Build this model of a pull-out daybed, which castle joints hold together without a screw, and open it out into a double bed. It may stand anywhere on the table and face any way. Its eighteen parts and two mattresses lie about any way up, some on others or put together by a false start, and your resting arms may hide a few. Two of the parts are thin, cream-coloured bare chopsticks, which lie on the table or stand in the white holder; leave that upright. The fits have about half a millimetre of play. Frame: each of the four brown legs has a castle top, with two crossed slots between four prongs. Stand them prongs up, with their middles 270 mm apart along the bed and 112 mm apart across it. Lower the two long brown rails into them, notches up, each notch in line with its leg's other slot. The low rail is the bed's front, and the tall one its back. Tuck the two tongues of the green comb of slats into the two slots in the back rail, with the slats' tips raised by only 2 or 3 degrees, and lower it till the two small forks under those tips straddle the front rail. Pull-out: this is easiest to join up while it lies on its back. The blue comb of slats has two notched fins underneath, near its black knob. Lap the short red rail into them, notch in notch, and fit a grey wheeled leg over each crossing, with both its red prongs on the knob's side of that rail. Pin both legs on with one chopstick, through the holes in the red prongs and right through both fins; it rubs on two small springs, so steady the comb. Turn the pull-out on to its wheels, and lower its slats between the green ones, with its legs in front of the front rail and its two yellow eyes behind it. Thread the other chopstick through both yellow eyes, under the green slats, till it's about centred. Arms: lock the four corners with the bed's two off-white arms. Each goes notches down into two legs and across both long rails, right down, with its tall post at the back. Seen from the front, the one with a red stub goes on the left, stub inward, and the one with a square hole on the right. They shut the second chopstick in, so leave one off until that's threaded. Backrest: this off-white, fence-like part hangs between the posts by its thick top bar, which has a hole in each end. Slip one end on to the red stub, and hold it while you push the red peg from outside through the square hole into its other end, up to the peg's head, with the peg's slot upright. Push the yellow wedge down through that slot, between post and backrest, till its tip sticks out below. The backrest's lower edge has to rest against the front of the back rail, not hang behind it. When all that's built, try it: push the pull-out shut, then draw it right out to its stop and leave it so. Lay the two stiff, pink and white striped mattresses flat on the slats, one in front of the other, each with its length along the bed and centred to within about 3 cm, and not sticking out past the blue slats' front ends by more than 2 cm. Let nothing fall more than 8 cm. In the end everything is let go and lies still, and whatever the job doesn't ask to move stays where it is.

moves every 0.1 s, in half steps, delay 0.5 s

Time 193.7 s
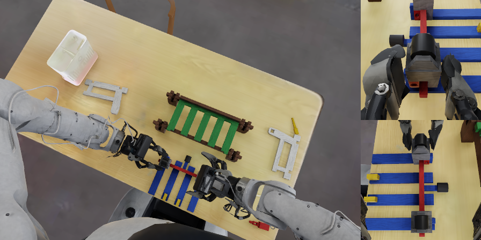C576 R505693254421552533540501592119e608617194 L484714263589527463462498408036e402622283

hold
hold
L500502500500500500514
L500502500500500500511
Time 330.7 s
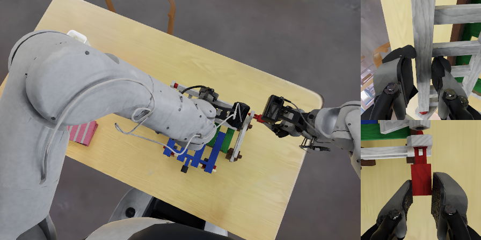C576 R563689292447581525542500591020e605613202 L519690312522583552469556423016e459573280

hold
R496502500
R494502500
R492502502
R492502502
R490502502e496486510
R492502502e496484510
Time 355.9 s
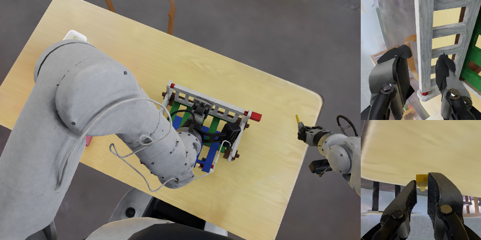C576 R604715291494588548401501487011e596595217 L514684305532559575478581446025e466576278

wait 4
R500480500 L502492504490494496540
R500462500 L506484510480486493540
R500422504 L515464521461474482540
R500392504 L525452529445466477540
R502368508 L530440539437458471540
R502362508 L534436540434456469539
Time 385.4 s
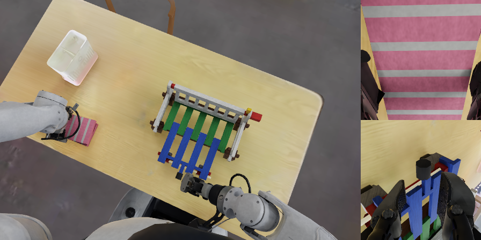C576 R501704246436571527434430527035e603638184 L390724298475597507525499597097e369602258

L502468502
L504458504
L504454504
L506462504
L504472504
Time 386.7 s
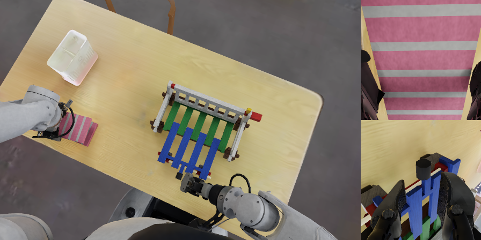C576 R501704246436571527434430527035e603638184 L390713297475597507525500597097e364599249

L520392509504512498490
L534404508504524498490
L566438503502546498490
L586466492498566500490e524412547
L617484484496590502490e535418566
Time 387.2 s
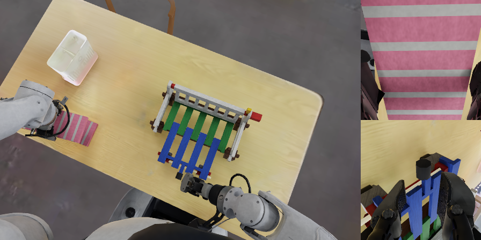C576 R501704246436571527434430527035e603638184 L389699296474596505525502597097e362598243

L645494481496608502490e548422584
L669502474494624502490e561424601
L689508469492638502490e567438611
L708512462490650502490e572458617
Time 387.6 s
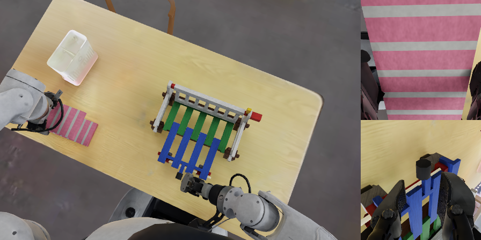C576 R501704246436571527434430527035e603638184 L396686299477596513541498591097e361592240

L722518455488658503490e594452630
L728520449488660503490e629430640
L724522443486658503490e659416639
L713526436486652505490e674422626
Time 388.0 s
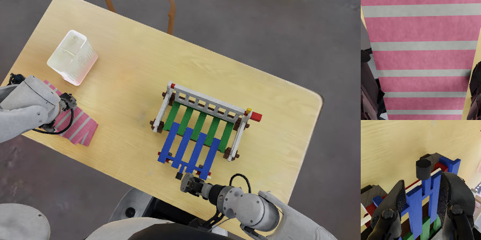C576 R501704246436571527434430527035e603638184 L408683301481595523572497570097e366582248

L677524440486628507490e663446596
L624516464494594506490
L604504495502580502490
L604502491500582502490
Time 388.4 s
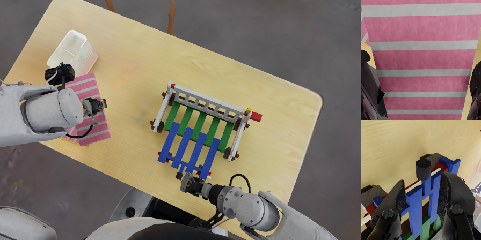C576 R501704246436571527434430527035e603638184 L436682302500595532600498506097e380571262

L604502495500580502490
L606502495502580502490
L606502495502580502490
L606500495500580502490
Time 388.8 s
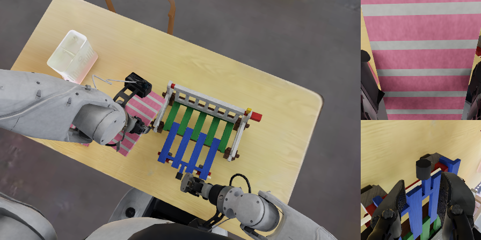C576 R501704246436571527434430527035e603638184 L467685293518596519574500433097e408561276

L606500497502578500490
L596512499502570500490e594522502
L586524496500562500490e590532502
L556554499502540500490
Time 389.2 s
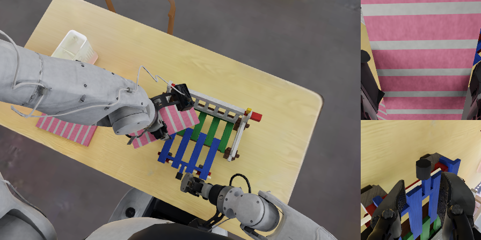C576 R501704246436571527434430527035e603638184 L489685291525597506524500403097e427560280

L534578500502520500490
L508586498498508502490
L502580498
L498558500
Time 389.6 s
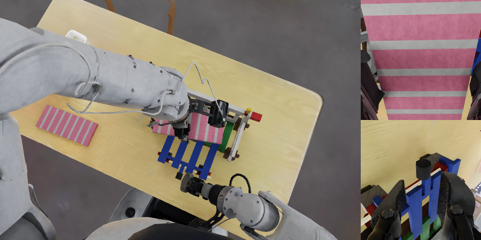C576 R501704246436571527434430527035e603638184 L508687289524597493472500404097e443564281

L498540498
L500522502
L498514502e512506497
L500506500e510500496
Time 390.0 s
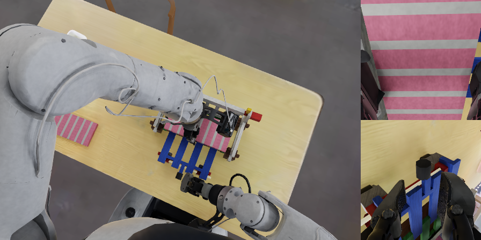C576 R501704246436571527434430527035e603638184 L512702289524597491463501407097e453574283

hold
hold
hold
hold
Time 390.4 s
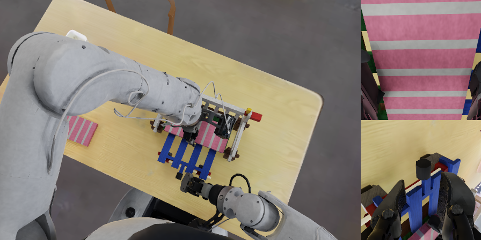C576 R501704246436571527434430527035e603638184 L512708289524597491463500407097e455579284

L500500502502500500518
L500500502502500500518
L498500502500500500516
hold
hold
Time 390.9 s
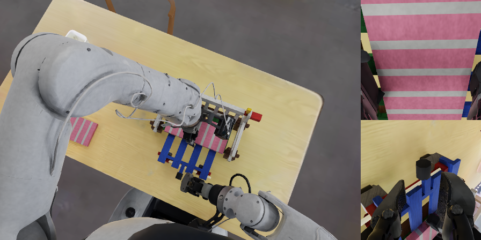C576 R501704246436571527434430527035e603638184 L512708289523597491463500407097e456579284

hold
hold
L498492500
L496486500
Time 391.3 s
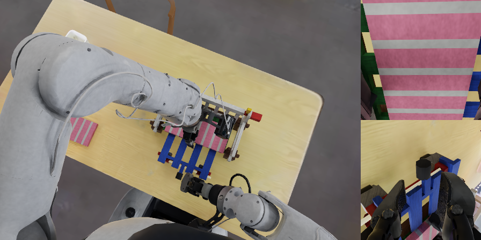C576 R501704246436571527434430526035e603638184 L512708289524597491463501407114e456579284

L492466502
L488452503
L490454504
L494464502
L496482498
L500492498
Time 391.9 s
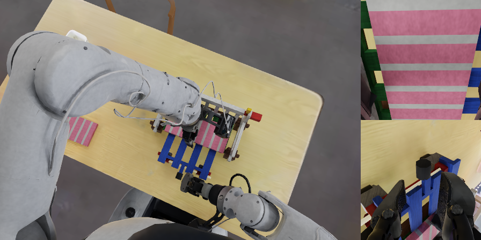C576 R501704246436571527434430526035e603638184 L511705290524597491463500407114e454577284

hold
hold
hold
hold
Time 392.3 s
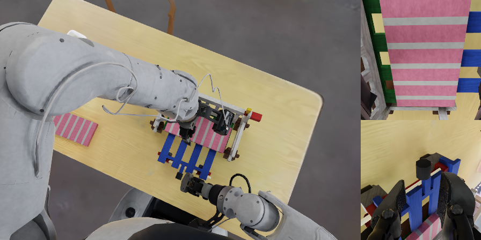C576 R501704246436571527434430526035e604638184 L509698291524597492463501407114e451571283

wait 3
R512490499498502502500 L496486500500498500500
R526480497498504506500 L494470500
R554460495500506510500 L476458503500480500500
R576446490499508514500 L456454504500462500500
R592436490499510516500 L424470508500444500500
R596432489499510516500 L406488508500430500500
R598432489501510514500 L392498505500424502500
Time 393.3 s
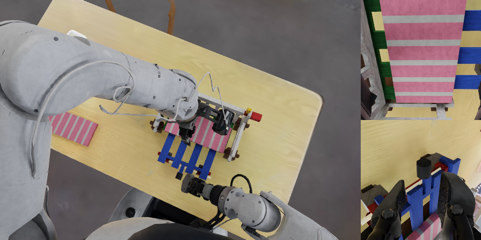C576 R503702245434570527436429528035e605635180 L508695290523597491464500407114e449568282

R598432489501510514500 L394500503500424500500e428480491
R594436490499510516500 L396500503500422500500e427486489
R592440492499510514500 L392500505498422500500
R572458497500508508500 L396500503498424498500
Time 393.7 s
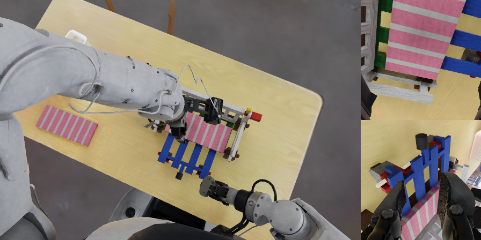C576 R519690242427562530446422532035e609623165 L496689292526597501503501400114e438561280

R550470500500506506500 L396500505500422500500
R524486499 L396500503500422500500
R512496501 L398500505500422498500
L396502505500422498500
